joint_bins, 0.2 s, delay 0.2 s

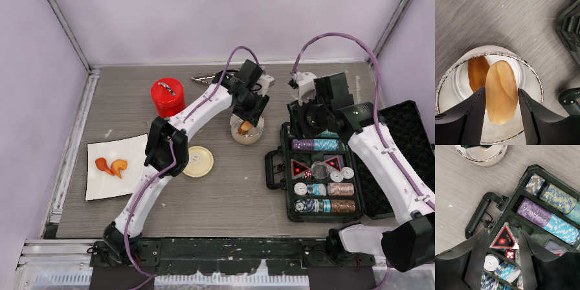R joints 18 72 71 -48 -7 -8, 299 -193 216, 58 32 -75, 48 -88 0, 35. L joints -40 145 138 -54 8 -2, 426 -79 72, 28 -42 -87, -65 -74 15, 35. Camera -178 8 943, 50 3 -86, 0 -100 -3

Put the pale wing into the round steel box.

128 128 128 128 128 128 104 129 129 123 133 128 128 0
